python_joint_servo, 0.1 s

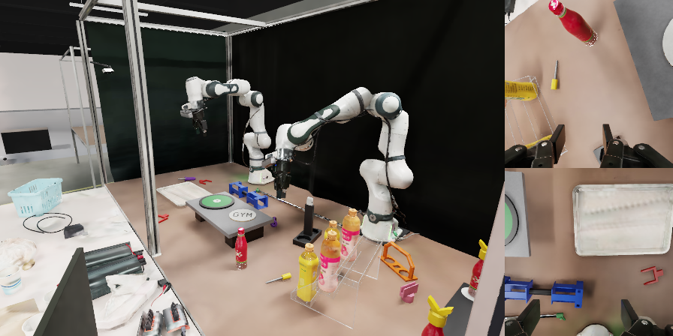R joints 8 -1 1 -93 -1 83 6, 502 -445 448, -15 -4 -99, 4 -100 3, 87. L joints -4 -8 -36 -133 31 127 -41, 452 285 253, 34 34 -88, -21 -88 -42, 45. Camera 1284 1222 755, -56 -78 -28, -82 58 0
right.servo_j([0.147, -0.019, 0.018, -1.616, -0.020, 1.451, 0.100])
right.gripper.move(0.087)
left.servo_j([-0.068, -0.137, -0.628, -2.329, 0.546, 2.211, -0.721])
left.gripper.move(0.045)

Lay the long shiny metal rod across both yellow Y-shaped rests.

left.servo_j([-0.114, -0.129, -0.647, -2.352, 0.466, 2.231, -0.638])
left.gripper.move(0.046)
